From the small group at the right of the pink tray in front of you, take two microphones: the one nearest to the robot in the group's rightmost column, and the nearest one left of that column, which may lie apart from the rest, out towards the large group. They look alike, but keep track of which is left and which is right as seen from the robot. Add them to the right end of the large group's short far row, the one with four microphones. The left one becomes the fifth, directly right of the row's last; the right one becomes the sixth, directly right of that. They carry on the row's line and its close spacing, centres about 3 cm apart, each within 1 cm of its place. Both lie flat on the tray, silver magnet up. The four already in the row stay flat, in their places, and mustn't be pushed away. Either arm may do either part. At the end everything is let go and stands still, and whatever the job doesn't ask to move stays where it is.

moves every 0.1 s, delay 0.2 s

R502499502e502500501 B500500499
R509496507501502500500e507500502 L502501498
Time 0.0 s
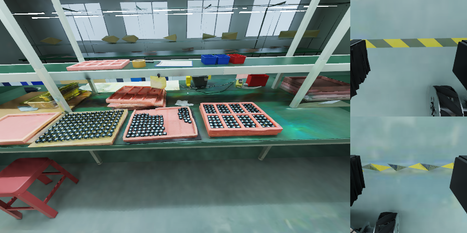C535 R600730275499597522600501500072e603626193 L386733261499597523600501500072e384620184 E500535

R519492513503504500500e515500503 L502501498
R529488519504505500500e523499505
R537483523504506500500e531498508
R543477529505507500500e538496511
R546471533506507500500e543493513
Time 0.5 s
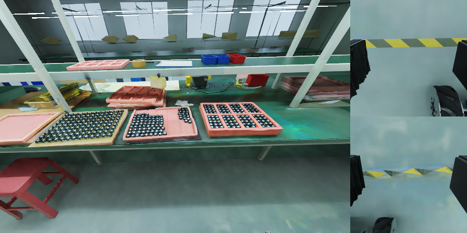C535 R609726281500597525600502494072e612626195 L386733261499597523600501500072e384620184 E500535

R547465536506507501500e547489516
R546458539506506501500e551484519
R542452541506506502500e553478522
R537446542506505503500e553472524
R531441541506503502500e553466526
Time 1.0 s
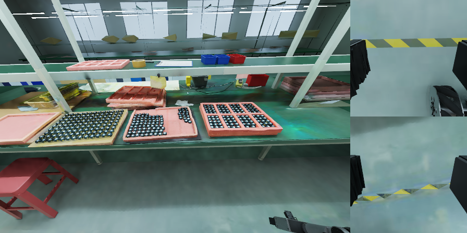C535 R634708299502594534598505480072e636619204 L386733261499597523600501500072e384620184 E500535

R522437539505502503500e551460529
R512435535503501504500e547454532
R503435531501500504500e542449534
R494437526499499504500e536445536
R486439520498499503500e529442537
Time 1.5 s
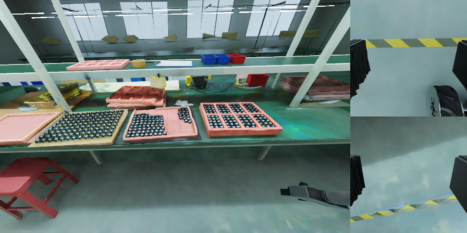C535 R646679317498591541596513475072e661601217 L386733261499597523600501500072e384620184 E500535

R479442514496498502500e522439537
R473448506494497502500e514439537
R470453500493497501500e506439535
R468459493492497500500e500440534
R468463489491498499500e493443532
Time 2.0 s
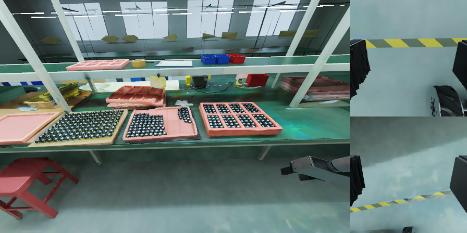C535 R635644326491594533595518476072e675567239 L386733261499597523600501500072e384620184 E500535

R468472482490499498500e488448532
R470474481491499497500e485451528
R473477480490499496500e481456526
R476482479491499496500e480463522
R479486480492499497500e481468517
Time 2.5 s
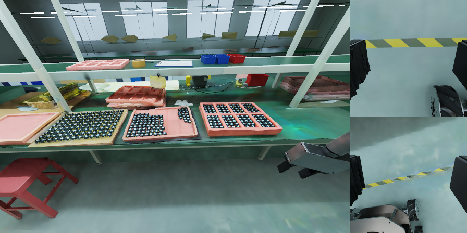C535 R619627318493599515596510475072e671538255 L386733261499597523600501500072e384620184 E500535

R484489481493500497500e482474514
R488492485495500497500e485481511
R491494489496500498500e489487508
R494497493e493493505
R497500497e497498502
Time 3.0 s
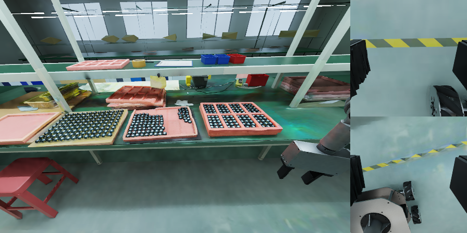C535 R610620309499600502597501474072e662523264 L386733261499597523600501500072e384620184 E500535

hold
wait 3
B504502501
B509504502
B513505502
B516507503
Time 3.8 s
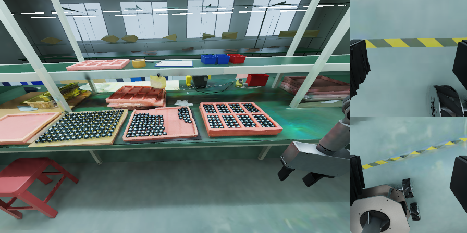C535 R609620307500600500597500474072e661521265 L386733261499597523600501500072e384620184 E500535

B517507503
B517508503
B517508503
B517508503
B518508504
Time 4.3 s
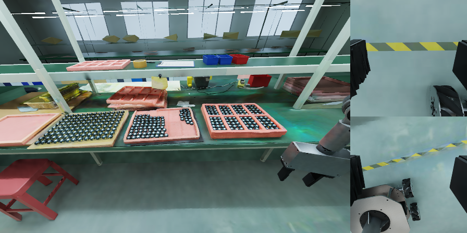C535 R607618309500600500597500475072e660520268 L385732261499597523600501501072e384619184 E500535

B518508504
B518508503
B517508503
B517508503
B517507503
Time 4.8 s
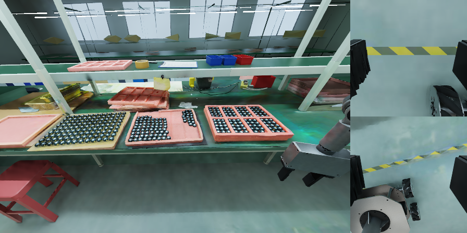C535 R610620309500600500597500475072e662521267 L388733261499597523600501500072e386620184 E500535

B517507504
B517507504
B517508503
B517508503
B517508503
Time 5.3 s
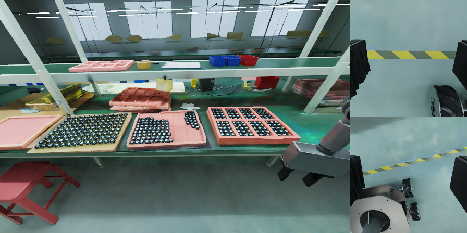C535 R610618308500600500597500475072e662520266 L388732260499597523600501500072e386619183 E500535

B517508503
B517508504
B517508504
B517508504
B517508503
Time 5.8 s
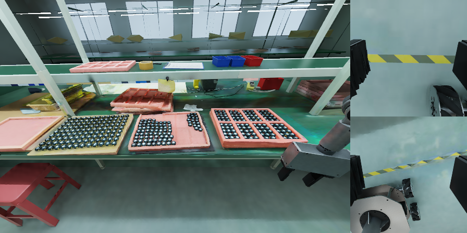C535 R612618306500600500597500475072e664519264 L390731258499597523600501500072e388618181 E500535

B517508503
B517507503
B518507503
B518507504
B518508504
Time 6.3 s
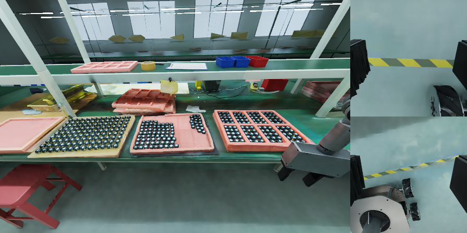C535 R609618311500600500597500474072e661519269 L386732264499597523600501500072e385619187 E500535

B517508504
B517508503
B517508503
B517508503
B517508503
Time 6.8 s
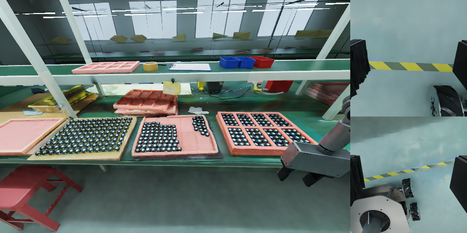C535 R610619307500600500597500474072e662520265 L387732261499597523600501500072e385620184 E500535

B517508504
B517508504
B517508503
B517508503
B517507503
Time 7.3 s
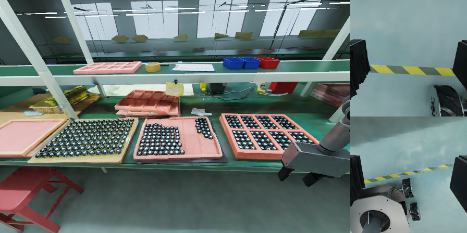C536 R609618308500600500597500474072e661520266 L386732262499597523600501500072e384619185 E500535

B517507503
B517507504
B517508504
B517508504
B518508503
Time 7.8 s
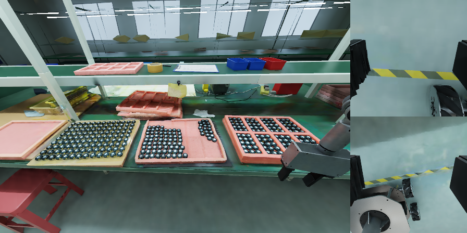C535 R606618311500600500597500474072e658519269 L384731264499597523600501500072e382619187 E500535

B518508503
B518508503
B517508503
B517508504
B517508504
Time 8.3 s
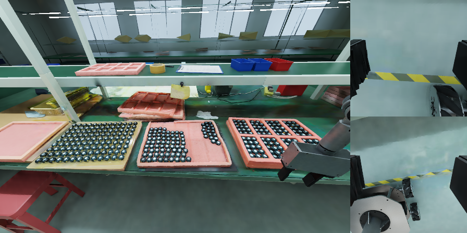C535 R614618309500600500597500475072e666520268 L392732261499597523600501501072e390619184 E500535

B517507504
B517507503
B517507503
B517508503
B517508503
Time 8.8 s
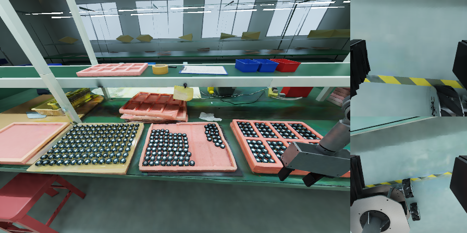C535 R607618311500600500596500474072e658520269 L384732265499597523600501499072e381619188 E500535

B517508503
B518508503
B518508504
B518508504
B517508504
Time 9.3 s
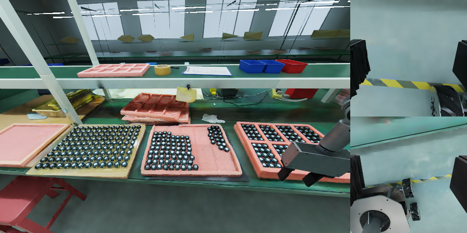C535 R608617309500600500597500474072e660519267 L386731262499597523600501500072e384618185 E500535

B517507503
B517507503
B517507503
B517508503
B517508504
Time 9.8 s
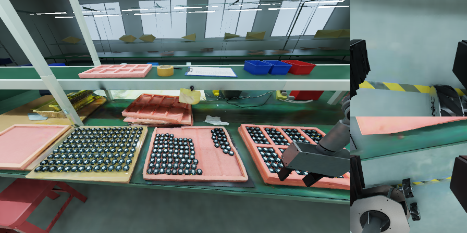C535 R610617308500600500597500474072e662518266 L387730261499597523600501500072e386617184 E500535

B517508504
B517508503
B517508503
B518508503
B518508504
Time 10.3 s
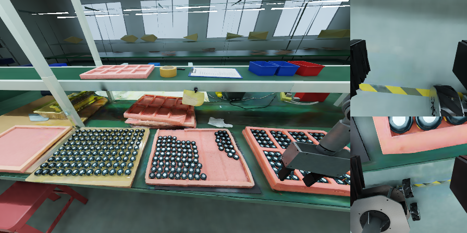C535 R610618309500600500597500475072e663519268 L388731261499597523600501501072e387618184 E500535

B518508504
B517507503
B517507503
B517507503
B517508503
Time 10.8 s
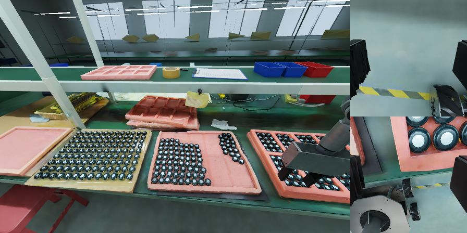C536 R609619309500600500596500473072e661520267 L386732264499597523600501499072e384619187 E500535

B517508504
B517508504
B517508504
B517508503
B517508503
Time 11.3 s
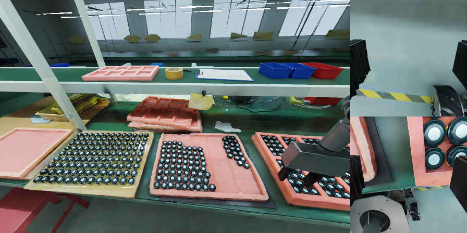C535 R610618307500600500596500473072e661520264 L387732262499597523600501499072e384619185 E500535

B518508503
B518507503
B518507504
B517507504
B517508504
